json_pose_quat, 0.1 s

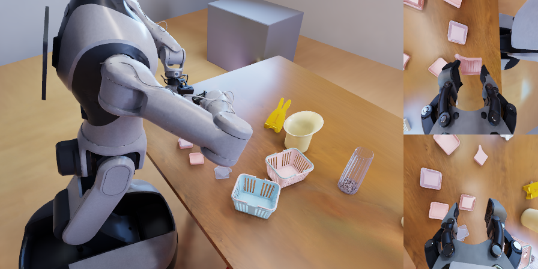R 350 -13 135, 20 54 -82, 97 2 25, 57. L 220 157 130, -18 -51 -84, -97 -6 25, 38. Camera -40 -909 918, 26 71 -65, 94 -35 0
{"right": {"position": [0.350, -0.013, 0.135], "rotation": [0.115, -0.642, -0.704, -0.281], "gripper": 0.057}, "left": {"position": [0.220, 0.157, 0.130], "rotation": [0.265, 0.721, -0.632, 0.105], "gripper": 0.038}}

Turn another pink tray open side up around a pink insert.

{"right": {"position": [0.346, -0.015, 0.154], "rotation": [0.140, -0.602, -0.708, -0.342], "gripper": 0.058}, "left": {"position": [0.240, 0.148, 0.150], "rotation": [0.324, 0.729, -0.587, 0.135], "gripper": 0.027}}
